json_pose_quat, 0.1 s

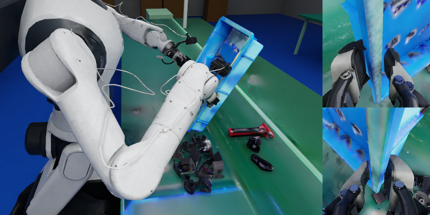R 447 -46 281, 46 62 -64, 61 -74 -28, 19. L 459 239 281, 65 -59 -47, -56 -80 23, 20. Camera 151 -727 707, 13 83 -55, 99 -15 0
{"right": {"position": [0.447, -0.046, 0.281], "rotation": [0.260, -0.869, -0.252, -0.339], "gripper": 0.019}, "left": {"position": [0.459, 0.239, 0.281], "rotation": [0.248, 0.834, -0.200, 0.450], "gripper": 0.020}}

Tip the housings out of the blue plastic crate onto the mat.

{"right": {"position": [0.437, -0.016, 0.277], "rotation": [0.284, -0.890, -0.233, -0.269], "gripper": 0.000}, "left": {"position": [0.445, 0.268, 0.277], "rotation": [0.255, 0.870, -0.180, 0.383], "gripper": 0.000}}
